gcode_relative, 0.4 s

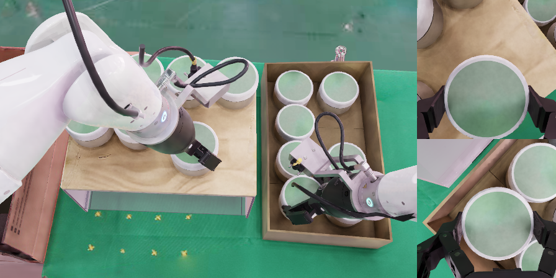R 487 -147 96, 25 26 -93, 70 -71 -1, 83. L 533 63 230, 23 -19 -95, -64 -77 0, 84. Camera 235 28 969, 39 1 -92, 4 -100 0

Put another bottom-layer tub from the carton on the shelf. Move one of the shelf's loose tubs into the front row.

T1 G91 G1 X1.5 Y3.1 Z48.8 A-0.3 B0.4 C0.0 S69.8
T2 G91 G1 X-0.4 Y1.2 Z7.9 A0.0 B0.0 C0.0 S70.1
